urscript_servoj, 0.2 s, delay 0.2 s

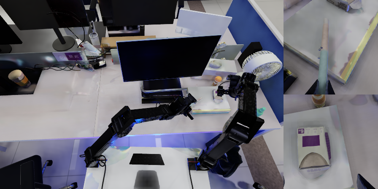R joints -30 99 82 -45 -10 -19, 386 -486 147, 45 -8 -89, -15 -99 1, 79. L joints -63 134 102 0 -7 -1, 321 -257 94, 49 -68 -54, -82 -58 -1, 10. Camera -129 20 957, 52 2 -85, 3 -100 -1
servoj([-0.5243, 1.7216, 1.4307, -0.7868, -0.1746, -0.3231]) # right
rq_move(25) # right
servoj([-1.0983, 2.3337, 1.7802, 0.0048, -0.1307, -0.0236]) # left
rq_move(227) # left

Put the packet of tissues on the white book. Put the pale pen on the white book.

servoj([-0.6237, 1.4869, 1.2288, -0.6369, -0.2492, -0.2838]) # right
rq_move(10) # right
servoj([-1.1074, 2.5339, 2.1077, -0.1385, -0.1398, -0.0338]) # left
rq_move(255) # left
